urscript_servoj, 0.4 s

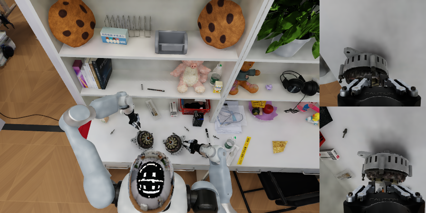R joints -79 61 42 125 157 17 76, 399 -170 151, 48 55 -68, -87 26 -41, 18. L joints -45 -59 110 -79 128 0 -60, 499 145 151, -15 -31 -94, 94 -34 -4, 19. Camera -143 -26 1368, 57 2 -82, 5 -100 1
servoj([-1.3771, 1.0731, 0.7335, 2.1875, 2.7356, 0.2888, 1.3294]) # right
rq_move(209) # right
servoj([-0.7938, -1.0270, 1.9222, -1.3737, 2.2292, 0.0082, -1.0397]) # left
rq_move(206) # left

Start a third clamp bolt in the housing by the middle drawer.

servoj([-1.4670, 1.0388, 0.8091, 2.1094, 2.7607, -0.1443, 1.2073]) # right
rq_move(208) # right
servoj([-0.8536, -0.7223, 2.0045, -1.6080, 2.3416, 0.0095, -0.7504]) # left
